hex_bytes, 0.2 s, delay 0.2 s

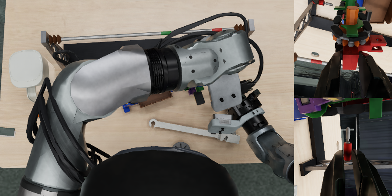R 172 712 174, -46 19 87, 7 -97 25, 9. L 97 590 186, -8 96 25, -95 0 -32, 20. Camera 821, 0 98 18, 100 0 0

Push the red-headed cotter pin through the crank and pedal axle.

80F7D18078518257C6FFF802800807800800800FFF
